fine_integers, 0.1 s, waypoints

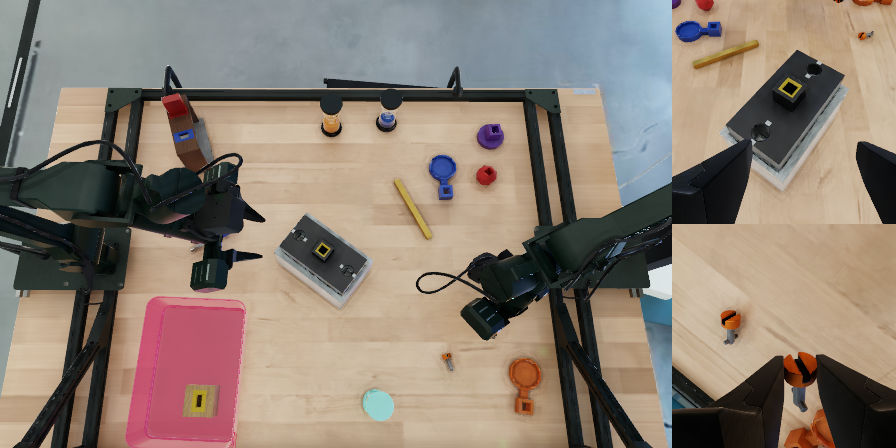R -131 -281 50, -41 26 -88, 47 -76 -44, 16. L -18 120 224, -2 -72 -70, -100 3 0, 55. Camera -226 -8 932, 31 0 -95, 0 -100 -1
-13093,-28079,5017,-25982,-8119,4574,1616,-1777,11969,22416,17185,-17754,7239,5483

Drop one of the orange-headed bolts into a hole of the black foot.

-13790,-24147,6416,-23700,-9964,4273,0,-1777,11962,22406,17204,-17781,7278,5500
